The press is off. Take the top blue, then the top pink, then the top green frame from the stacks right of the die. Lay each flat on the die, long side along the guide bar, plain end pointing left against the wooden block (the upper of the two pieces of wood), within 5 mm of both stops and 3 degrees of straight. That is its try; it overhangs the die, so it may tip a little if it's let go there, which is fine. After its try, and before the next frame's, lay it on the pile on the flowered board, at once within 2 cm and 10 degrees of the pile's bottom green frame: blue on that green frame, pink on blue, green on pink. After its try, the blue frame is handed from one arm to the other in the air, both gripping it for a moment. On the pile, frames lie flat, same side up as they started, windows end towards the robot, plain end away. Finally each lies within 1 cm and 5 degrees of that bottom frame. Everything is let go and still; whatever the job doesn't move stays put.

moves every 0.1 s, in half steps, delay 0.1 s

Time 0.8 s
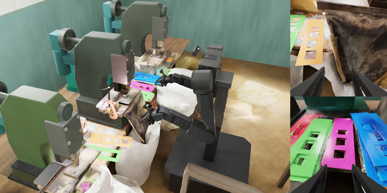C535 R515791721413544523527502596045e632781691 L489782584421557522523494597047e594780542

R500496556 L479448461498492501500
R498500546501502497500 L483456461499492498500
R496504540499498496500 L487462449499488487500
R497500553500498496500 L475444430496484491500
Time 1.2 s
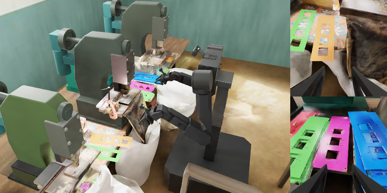C535 R515792728414547520524501597045e631779698 L486777574426565515516495599047e588780539

R500494549 L479452461500492500500
R498498539 L484458463499492498500
R494502534497500499500 L489464449499488487500
R494500545499500496500 L474444433497486493500e438466438
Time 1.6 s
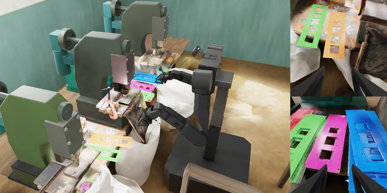C535 R515793732415549519522501598045e631778702 L484772564432572508507496600047e580778535

R497494542 L479458457497492499500e456466442
R497494536 L486470458495494493500
R495500532500500500500 L491478461501492485500
R495500536 L480466452498490490500e446410392
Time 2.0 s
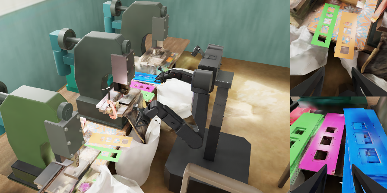C535 R514794736415550517520500598045e629776706 L482765554436577502499496600047e571771524

R494496541 L480468448492492490500e448384374
R493496533 L489482461489496489500
R494496530 L495496470494496490500
R497494525 L499506485499498492500
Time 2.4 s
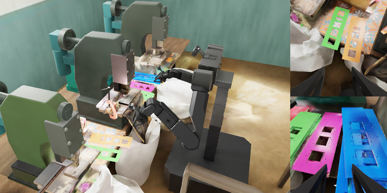C535 R514795740415551517520500598045e628775708 L478757546439579497493499600047e562755506

R497494525 L500502483497498493500e488448462
R495492526 L500500483499496492500e486440458
R494492528 L497494475493498494500
R495492526 L496498484500498494500
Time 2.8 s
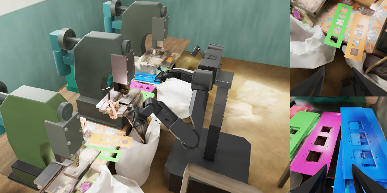C535 R513796741416551517520500598045e628775709 L478756543443582495491500600047e559744499

R495494526 L498502484500496494500e491456476
R495494526 L495498482500494496500e487442471
R495494526 L497492475492498495500
R495492521 L500502489
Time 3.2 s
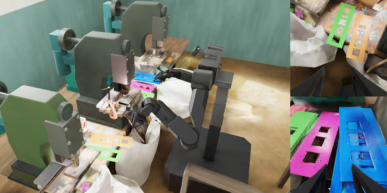C535 R513796743416551517520500598045e627775710 L477755540445583494489500599047e557737495

R496492519 L502508495
R498490516 L503508497
R498490516 L504510499
R498490516 L502508499
R498490516 L502508499e499492496
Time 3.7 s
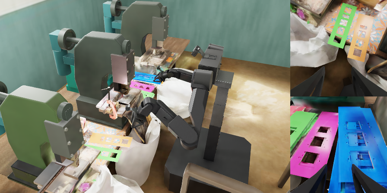C535 R513796743416551517520500598045e627774710 L477755539446584493489501599047e556736495

R499492513 L501506497
R499496509 L500502496
R500498504
hold
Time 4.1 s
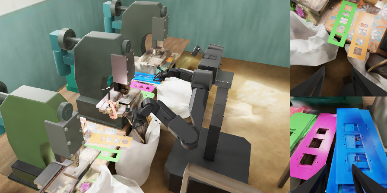C535 R512795745415550518521500598045e626774711 L478756539447585493489501599047e556735494

hold
hold
R493502503498500501513
R484506504498500501513
R482508503498502501508
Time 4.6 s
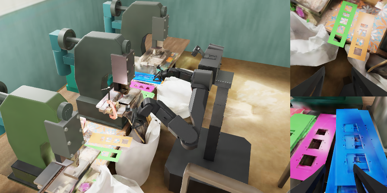C535 R512795745415550518521501598050e626774711 L477756539447585493489501599047e556735494

R483512496
R488518492
R490522491
R491526488
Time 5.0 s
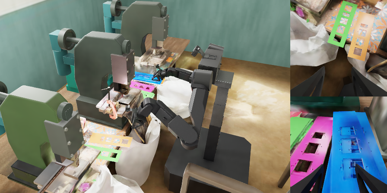C535 R509795748415548519523501597057e623774712 L477756539447585493489501599047e556735494

R492522486
R494516483
R493510481
R493510481
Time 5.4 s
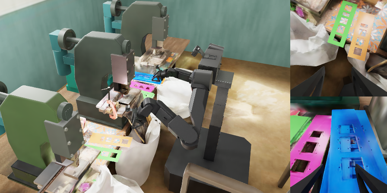C535 R509797749415549520524502597057e623773712 L477756539447585493489501599047e556735494

R493510481
R494506485
R497504493
hold
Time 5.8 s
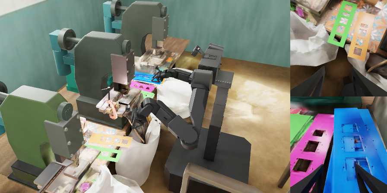C535 R508798747415549519523502597057e622774712 L477756539447585493489501599047e556735494

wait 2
R499504498
R499506498
R499506498
hold
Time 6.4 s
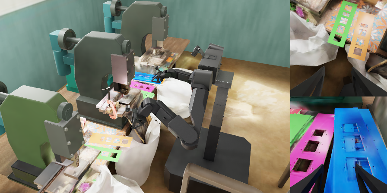C535 R508798747415549519522501597057e622774711 L477756539447585493489501599047e556735494

hold
hold
R500502500500500500460
R500502500500502500460
R502502499500500500460
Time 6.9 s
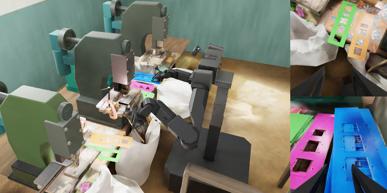C535 R508798747415549519522501597044e622774711 L477756539447585493489501599047e556735494

R502500499498500501474
R503502501498500501474
R503500501500500500474
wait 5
R516488492500498500490
R531474480500494500490
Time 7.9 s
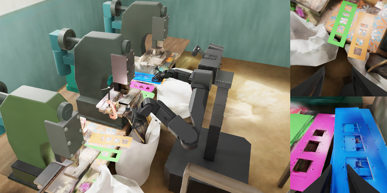C535 R508798747415549519522501597027e623774711 L477756539447585493489501599047e556735494

R541464456500484500490
R543452449503476503490
R536446459506476504490
R534442459506478504490
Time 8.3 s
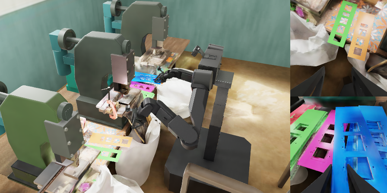C535 R515795737414551507510504599027e630773711 L477756539447585493489501599047e556735494

R533442453504478505490
R536444448504476505490
R538444449504478505490
R539442451504480505490
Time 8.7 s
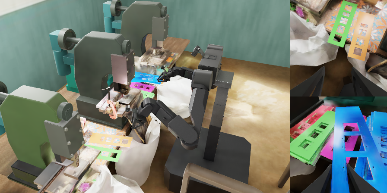C535 R520789728414551494496504600027e636771713 L477756539447585493489501599047e556735494

R541442450506480504490
R526456468506488504490
R526456468504488505490
R534452455501484504490
